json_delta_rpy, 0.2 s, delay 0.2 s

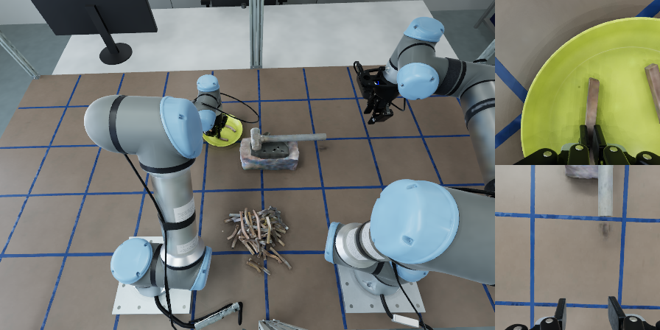R 438 -351 286, 1 3 -100, 100 6 1, 42. L 569 193 21, 0 0 -100, 73 -68 0, 9. Camera -130 40 975, 49 2 -87, -1 -100 -3

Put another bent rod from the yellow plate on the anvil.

{"left": {"position": {"x": -13.5, "y": -22.4, "z": 46.9}, "rotation": {"roll": 0.0, "pitch": 0.1, "yaw": 3.4}, "grip": 0.00}}
